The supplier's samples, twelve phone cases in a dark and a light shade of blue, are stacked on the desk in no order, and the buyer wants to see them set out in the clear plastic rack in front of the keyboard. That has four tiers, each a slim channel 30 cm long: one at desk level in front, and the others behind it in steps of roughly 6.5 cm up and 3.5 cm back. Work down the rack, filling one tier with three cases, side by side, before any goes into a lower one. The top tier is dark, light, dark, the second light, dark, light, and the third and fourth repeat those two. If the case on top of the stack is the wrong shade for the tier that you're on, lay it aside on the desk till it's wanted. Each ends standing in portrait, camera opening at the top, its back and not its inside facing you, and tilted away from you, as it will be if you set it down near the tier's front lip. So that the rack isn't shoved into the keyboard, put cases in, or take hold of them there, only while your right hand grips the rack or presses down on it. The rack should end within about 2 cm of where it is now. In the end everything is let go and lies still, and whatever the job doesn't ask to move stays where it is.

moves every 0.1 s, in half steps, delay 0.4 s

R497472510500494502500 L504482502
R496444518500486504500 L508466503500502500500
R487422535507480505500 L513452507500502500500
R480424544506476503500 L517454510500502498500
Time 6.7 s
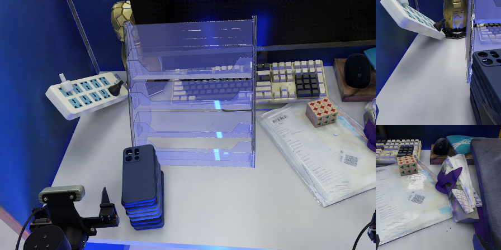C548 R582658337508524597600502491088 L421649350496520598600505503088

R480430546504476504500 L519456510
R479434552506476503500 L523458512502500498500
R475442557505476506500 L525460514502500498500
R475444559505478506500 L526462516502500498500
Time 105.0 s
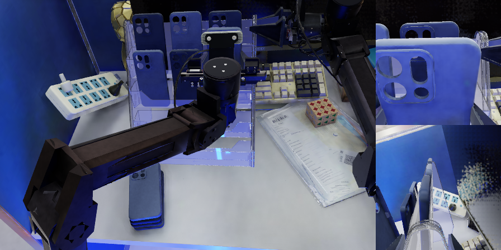C548 R518614426401495515513530594041 L500615410511511599599501489071

L500488502
L502490500
L502494500
hold
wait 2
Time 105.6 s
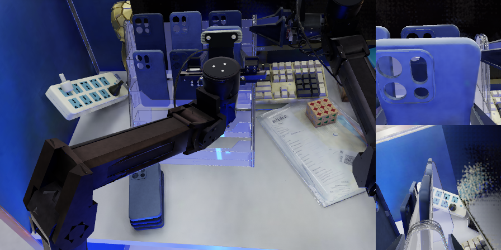C548 R518614426401495515513530594041 L500614410511510599599501489071

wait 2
L500524500496502500490
L500546502490502501490
L500544502490500501490
L498544502488498501490
L496546500488498501490
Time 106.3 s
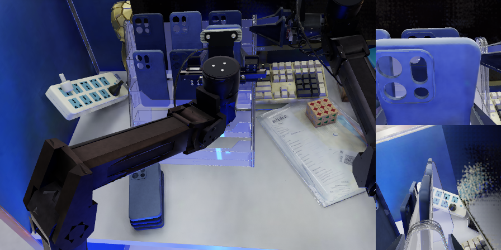C548 R518614426401495515513530594041 L500613410511509599599500489071

L496548500488498501490
L496542502490500501490
L496534502492500501490
L496530500492500501490
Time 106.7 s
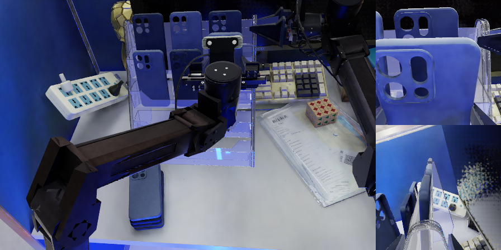C548 R518614426401495515513530594041 L500619410512514598599500488071

L498530500492498501490
L498530500492498501490
L496526500494498503490
L496522498
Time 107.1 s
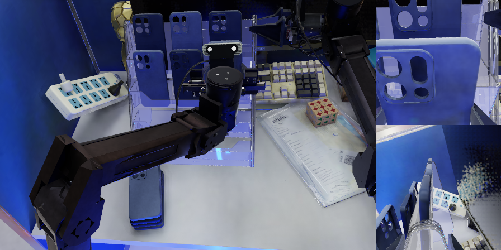C548 R518614426401495515513530594041 L500625411512518598599499488071

L496522498494500503490
L496518500
L496514500
L496512498498498500514
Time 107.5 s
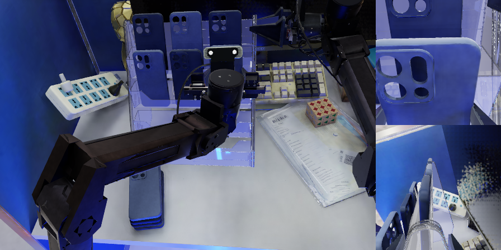C548 R518614426401495515513530594041 L500628411512521597599499488071

L498512498498498500509
L496512498498498500506
L496512500
L498508500
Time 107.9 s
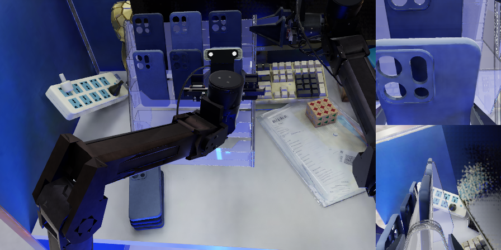C548 R518614426401495515513530594041 L500629411512522597599500488072

L498504500
hold
hold
hold
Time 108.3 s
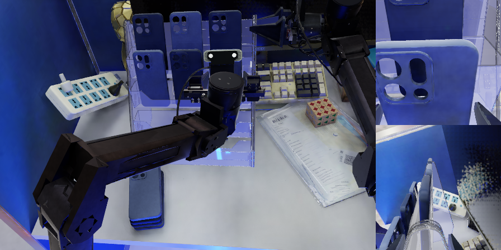C548 R518614426401495515513530594041 L500630411512522597599500488080

L499500492
L497500486
L494494474500500500508
L493484467502500498508
L490486457494500499505
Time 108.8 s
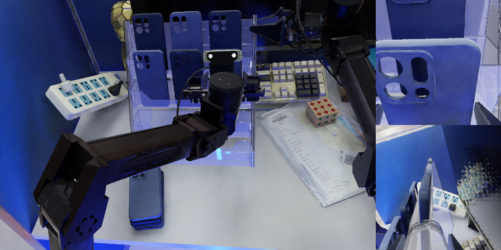C548 R518614426401495515513530594041 L500630411511522597599500489080

L485490449484498498500
L474500440472496499500
L466510435462494500500
L456520436460494502500
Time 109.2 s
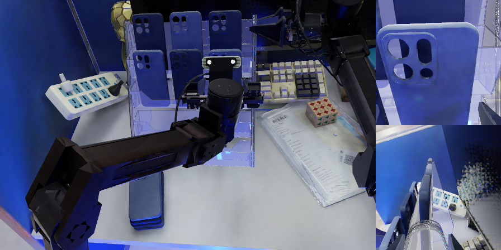C548 R518614426401495515513530594041 L499631406511524596599500489087

L452524436462496500500
L463520451470498499500
L460526456470498499500
L449534455468496501500
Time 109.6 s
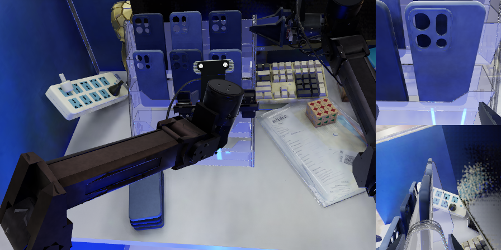C548 R518614426401495515513530594041 L494631396509540591600498491087

L456526462472496501500
L454532462470498501500
L448536461468498499500
L455530466472498499500
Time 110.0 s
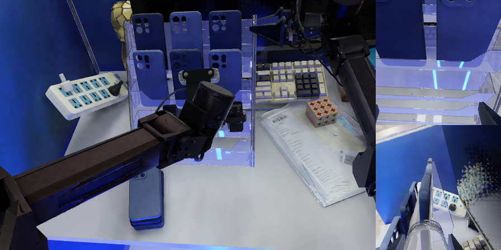C548 R518614426401495515513530594041 L487635388507556583600497493087

L455534468472498499500
L449540467468498499500
L455534472472498501500
L455536472470498501500
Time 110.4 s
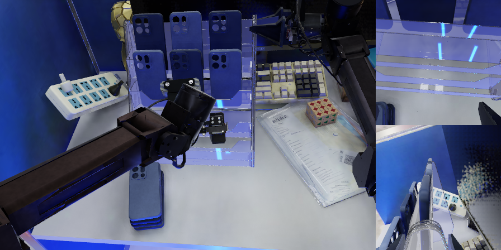C548 R518614426401495515513530594041 L477642381505571570600496497087

L449542471468498501500
L453536472472498501500
L455538472470500501500
L453540474466500499500
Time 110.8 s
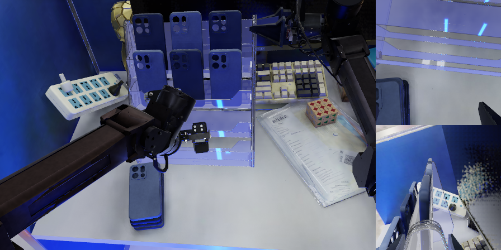C548 R518614426401495515513530594041 L468649377503583556600495501087

L460536478470500501500
L468532479468502501500
L472528483466500499500
L479522486472500499500
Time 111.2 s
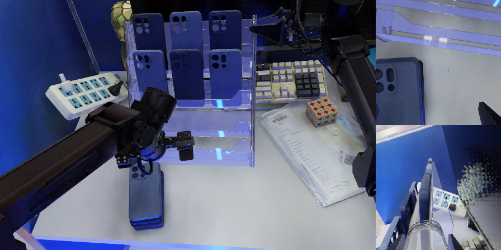C548 R518614426401495515513530594041 L458656373502591541600495505087

L482518484472500499500
L485514485472500499500
L483516486472500501500
L491510487480502500500
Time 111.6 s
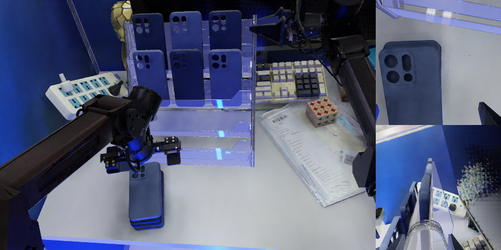C548 R518614426401495515513530594041 L452663371501597523600497508087

L495508488486502499500
L495510488488500499500
L491512489486500499500
L491512491486500499500
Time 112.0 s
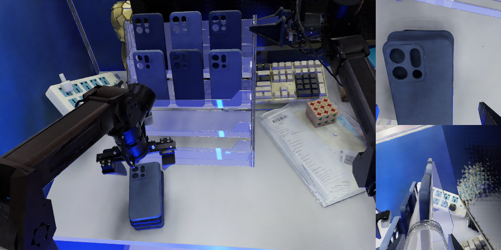C548 R518614426401495515513530594041 L449667370501600508600498510087

L493510491488500499500
L497506490492502499500
L499500492494502499500
L499498492
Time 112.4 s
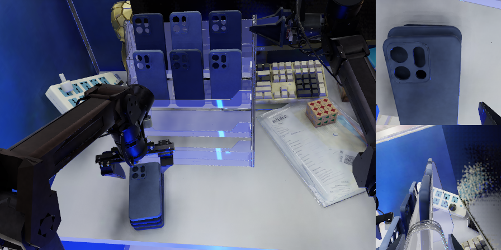C548 R518614426401495515513530594041 L447669369501600502599499510087

L499498492
L499500492
L501500492
L499500494
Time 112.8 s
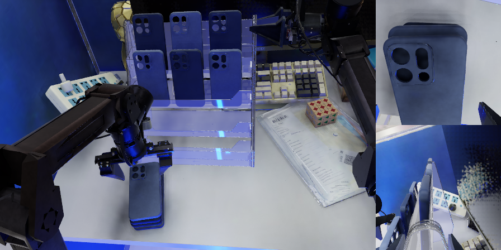C548 R518614426401495515513530594041 L447670369501600499599499510087

hold
hold
hold
hold
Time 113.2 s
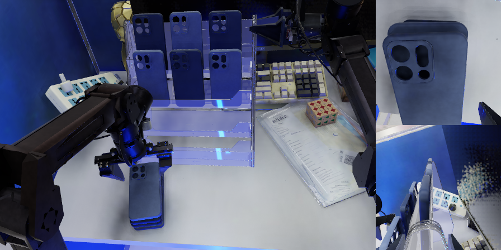C548 R518614426401495515513530594041 L447670368501600498600499510087

L500510498
L500520498500498500500
L500518498
L500516502
L500516502
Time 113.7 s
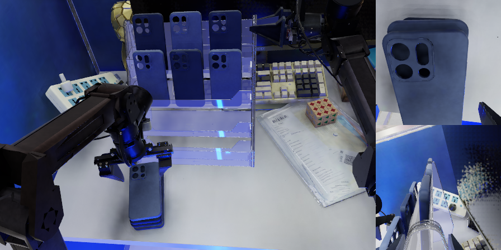C548 R518614426401495515513530594041 L447670368501600497600499510087

L500518502
L500518502
L500518502
L500516502
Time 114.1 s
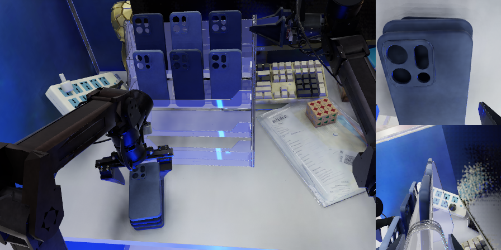C548 R518614426401495515513530594041 L447673367501600497600499510087

L500512502
L500508500
L500504500
L500504500502498500471
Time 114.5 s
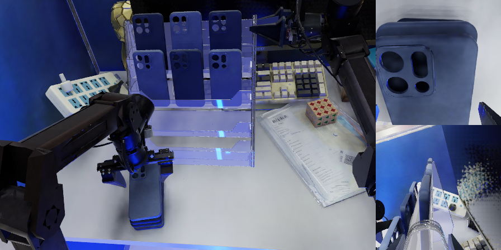C548 R518614426401495515513530594041 L446676367501600497600499510087

L500502502502498500471
L500502502502498500483
L500500502502498500488
L500500502502498500488
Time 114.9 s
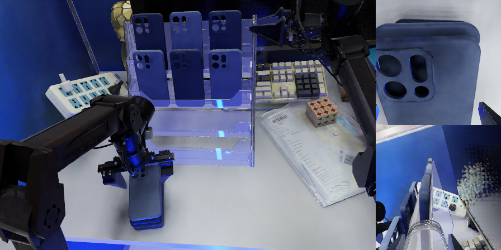C548 R518614426401495515513530594041 L446677367501600497600499510081

L500500502500498500488
hold
hold
L502476504
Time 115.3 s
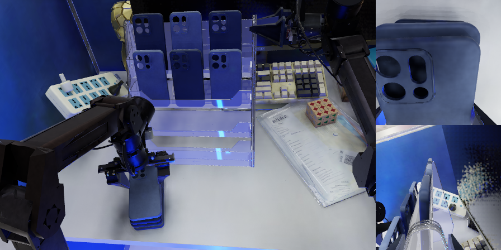C548 R518614426401495515513530594041 L447677367502600497599499510071

L507454507
L517432514506502501490
L526422520512504501490
L535420529524504502490
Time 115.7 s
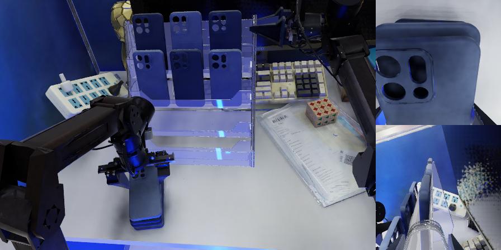C548 R518614426401495515513530594041 L447677367502600497599498511071

L537422535532504501490
L542432540536504501490
L543436548538504500490
L541444550538504502490
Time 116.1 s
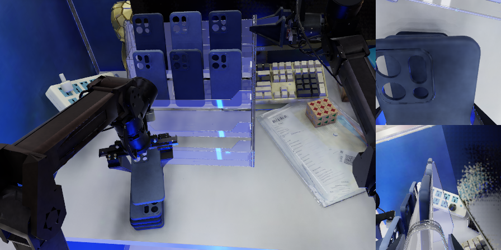C548 R518614426401495515513530594041 L451665372502600505599497510071

L537448549540504502490
L534456545542504500490
L532460545542504500490
L528468542542504500490
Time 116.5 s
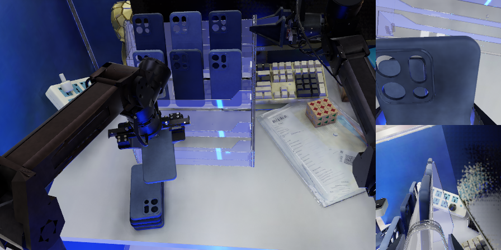C548 R518614426401495515513530594041 L459652380503596527600496506071

L524470540542506500490
L522472538542506500490
L522472538544506502490
L519474534544506502490
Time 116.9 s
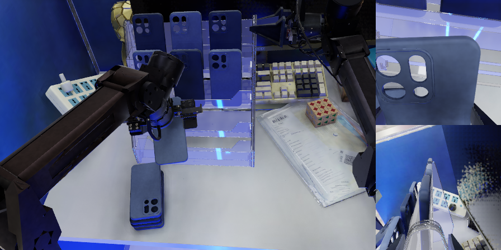C548 R518614426401495515513530594041 L466645388503587549600495503071

L517474533544504500490
L515474531546504500490
L515474529546506500490
L515474527546506500490
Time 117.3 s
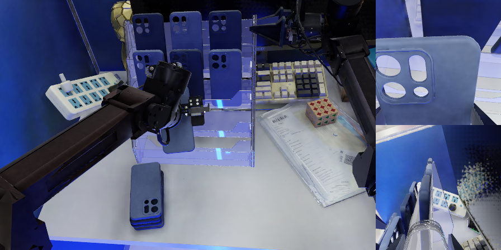C548 R518614426401495515513530594041 L470642393505573568600495498071

L512474525546504500490
L512474521546504500490
L510474521546504500490
L510480521546506500490
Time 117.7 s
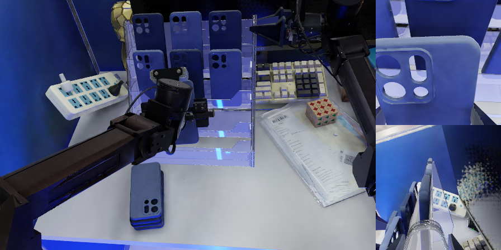C548 R518614426401495515513530594041 L472640397508554584600496494071

L510482519546506500490
L510480517540504500490
L509480515534504499490
L505486516522502500490
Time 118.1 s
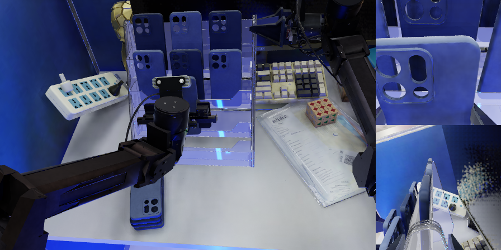C548 R518614426401495515513530594041 L474639400510531595599498490071

L505492514510502499490
L505492508
L504490504
L504492502
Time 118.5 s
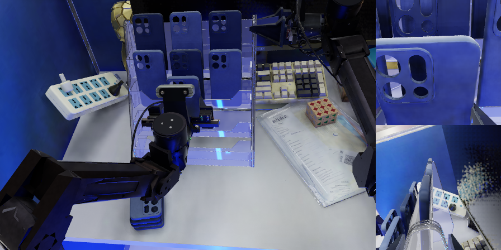C548 R518614426401495515513530594041 L476638402513511599599500487071

L504492502
L504492502
L504492502
L502492502
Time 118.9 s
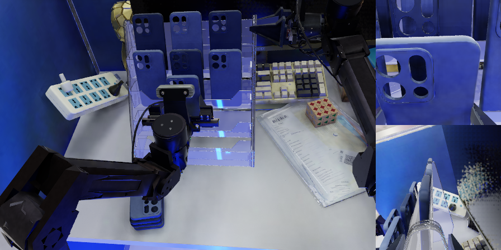C548 R518614426401495515513530594041 L475638403512509599599500488071

L502494502
hold
hold
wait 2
L500516500496500502490
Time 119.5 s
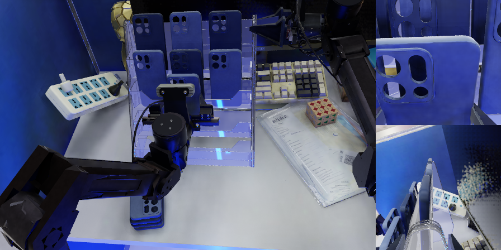C548 R518614426401495515513530594041 L476637403513508599599500487071

L500528502492500503490
L500534502490500503490
L498524500492500501490
L498522498492500501490
L500522498492500501490
L498526500490500501490
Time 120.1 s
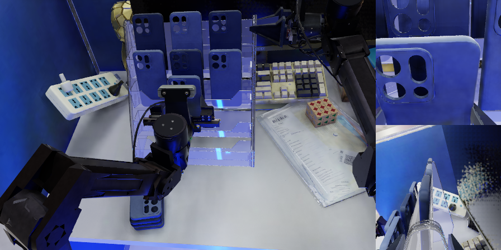C548 R518614426401495515513530594041 L476640404513510599599501487071

L498526500490500501490
L498520498492500501490
L500516498
L500516500494500501490
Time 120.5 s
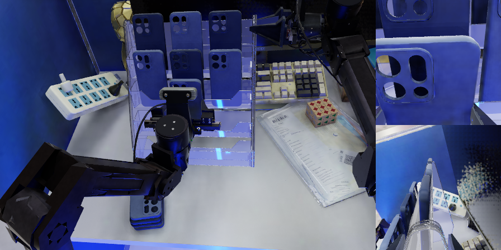C548 R518614426401495515513530594041 L476643404514513598599501486071

L500514500
L500510498
L498506500498498498514
L498506500498498498509
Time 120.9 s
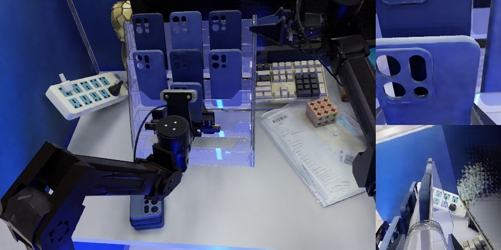C548 R518614426401495515513530594041 L476646404514517598599501486071

L498506500498500500505
L498506498
L498504498
L500504498
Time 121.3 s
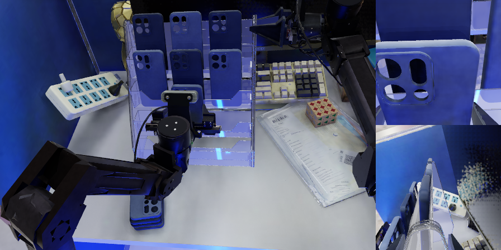C548 R518614426401495515513530594041 L477647404514518597599501486077

L500504498
hold
hold
hold
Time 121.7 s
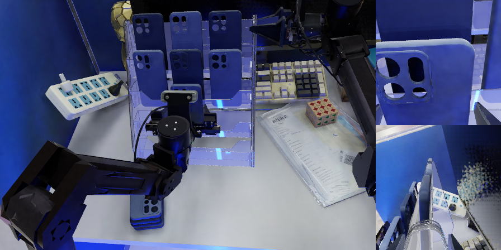C548 R518614426401495515513530594041 L476647404514518597599501486079

hold
hold
L496500482492498499500
L491498467482496500500
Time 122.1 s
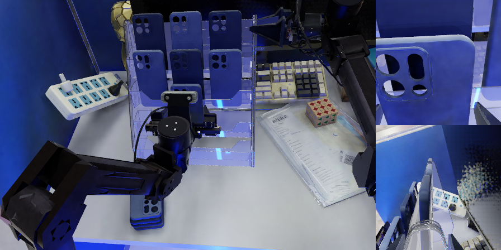C548 R518614426401495515513530594041 L476647404514519597599501486079

L481502450470494501508
L472512442462494502508
L464524439456492502505
L460532439454492502500
L460532443454494500500
L459530446454494500500
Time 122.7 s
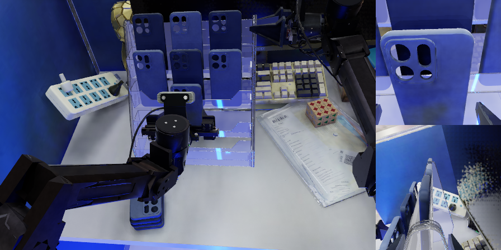C548 R518614426401495515513530594041 L474647398512530594599499487084

L455532448454494500500
L455534448456494500500
L455536450456494500500
L455536452456494500500
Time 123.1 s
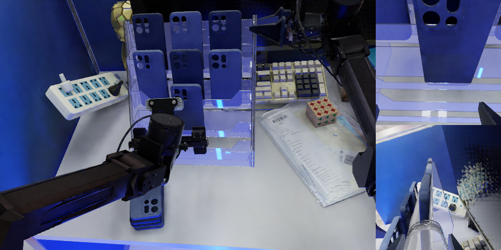C548 R518614426401495515513530594041 L467652388509556583600497492087

L458532458454494500500
L464530463454494502500
L471528469454494502500
L473528470454494502500
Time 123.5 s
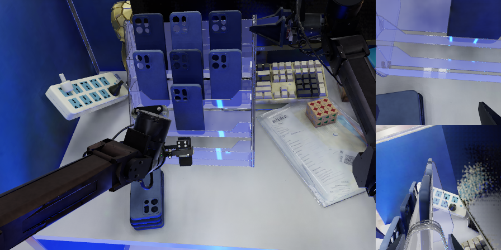C548 R518614426401495515513530594041 L459659379506576564600495497087

L477524474456494500500
L479522474454496500500
L488512481470498501500
L490512483472498503500
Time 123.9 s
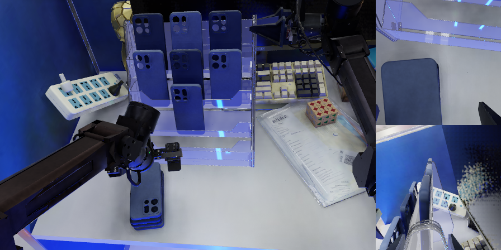C548 R518614426401495515513530594041 L452664373503591541600495503087

L491512485472498501500
L487514485470498501500
L489512485476500502500
L491514487480500502500
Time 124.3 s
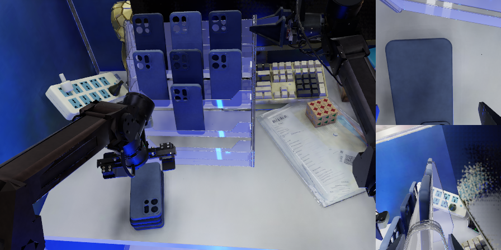C548 R518614426401495515513530594041 L449668370502598519600496507087

L493514487480500502500
L493510491486500501500
L495504492492500501500
L497502494
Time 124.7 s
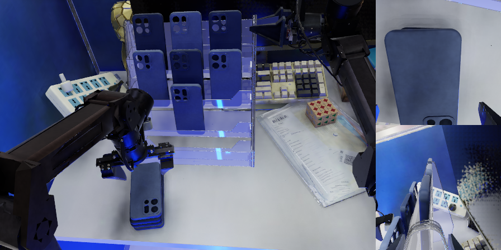C548 R518614426401495515513530594041 L448671369502600505600497510087

L497502494
L497502494
L497500494
L498502496
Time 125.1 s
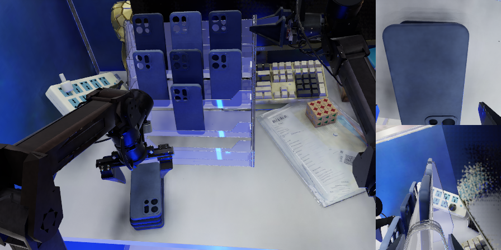C548 R518614426401495515513530594041 L447672368502600499599498510087

hold
hold
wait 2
L500498500500546500500
L500500500500590500500
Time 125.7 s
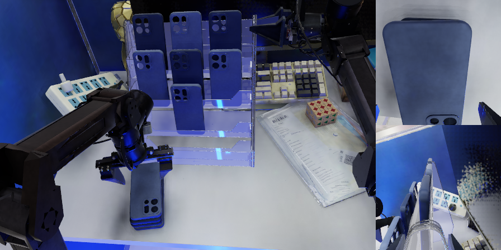C548 R518614426401495515513530594041 L447673367502600497599499510087

L500500500500618500500
L500500500500626500500
L502500500500628500500
L502500500500628500500
L500500500500626500500
L500500500500626500500
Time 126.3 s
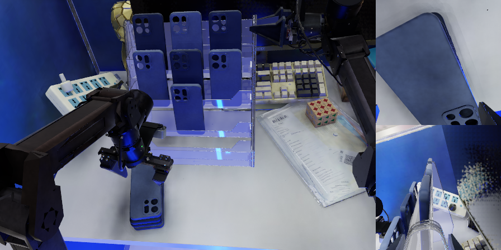C548 R518614426401495515513530594041 L448673369500600497591498459087

L500500500500628500500
L500500498500628500500
L502500498500628500500
L502500498500628500500
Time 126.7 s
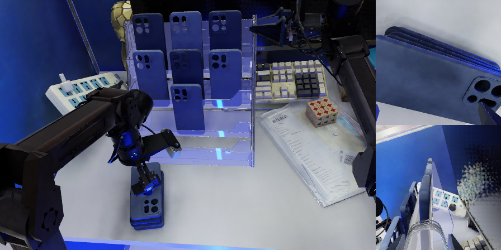C548 R518614426401495515513530594041 L452673369499600497536498407087

L500500498500628500500
L500500496500628500500
L502500496500628500500
L502498498502628500500
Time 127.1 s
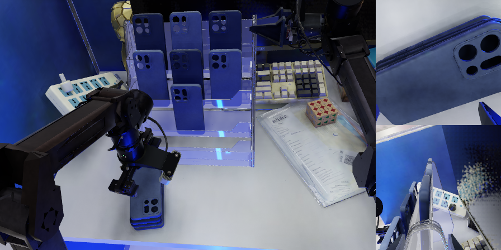C548 R518614426401495515513530594041 L454673367498600499459498409087

L500498498502582500500
L500498498502538500500
L500500498500510500500
hold
